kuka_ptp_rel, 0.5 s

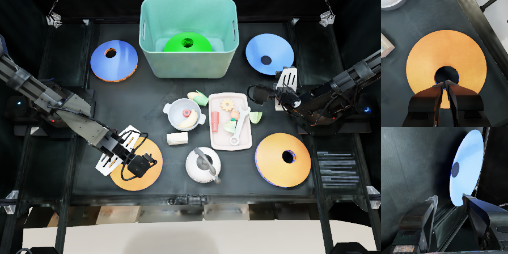R joints 22 -12 66 -51 70 56, 105 -312 67, 78 2 -62, 62 1 78, 39. L joints -35 -5 34 -1 52 0, -185 205 83, -8 -12 -99, -81 58 0, 0. Camera -318 18 814, 31 -1 -95, -1 -100 1

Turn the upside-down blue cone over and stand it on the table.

R: PTP_REL {A1 -7.72, A2 3.68, A3 2.59, A4 -7.76, A5 -6.98, A6 3.04}
R: GRIP(40.3)
